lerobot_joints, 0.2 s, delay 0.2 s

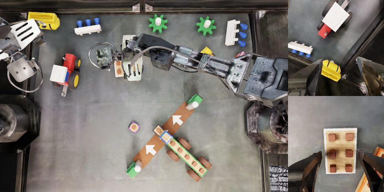R joints -24 38 -18 8 58 -33, 205 56 32, -3 25 -97, 99 11 -1, 64. L joints 55 -22 28 -1 80 113, 212 319 195, 3 -5 -100, -51 86 -6, 64. Camera -6 -8 861, 12 1 -99, 0 -100 -1
{"right_j1.pos": -24.0, "right_j2.pos": 38.1, "right_j3.pos": -18.4, "right_j4.pos": 8.2, "right_j5.pos": 57.5, "right_j6.pos": -32.6, "right_grip.pos": 98, "left_j1.pos": 54.9, "left_j2.pos": -22.5, "left_j3.pos": 28.1, "left_j4.pos": -0.7, "left_j5.pos": 80.0, "left_j6.pos": 112.8, "left_grip.pos": 99}

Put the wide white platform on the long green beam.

{"right_j1.pos": -23.8, "right_j2.pos": 38.1, "right_j3.pos": -18.8, "right_j4.pos": 8.3, "right_j5.pos": 57.3, "right_j6.pos": -32.5, "right_grip.pos": 15, "left_j1.pos": 54.9, "left_j2.pos": -22.5, "left_j3.pos": 28.1, "left_j4.pos": -0.7, "left_j5.pos": 80.0, "left_j6.pos": 112.8, "left_grip.pos": 100}
